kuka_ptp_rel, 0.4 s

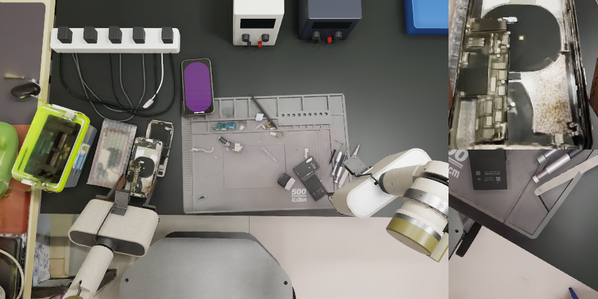R joints -11 46 -100 -99 -84 -159, 482 -329 127, 0 0 -100, 56 -83 0, 83. L joints 47 61 -109 2 74 -83, 482 133 60, 70 -12 -71, -17 -98 0, 69. Camera 457 -76 811, 14 2 -99, 1 -100 -1

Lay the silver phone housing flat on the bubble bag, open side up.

R: GRIP(83.9)
L: PTP_REL {A1 2.60, A2 -5.18, A3 -0.64, A4 3.43, A5 1.18, A6 -7.89}
L: GRIP(29.2)
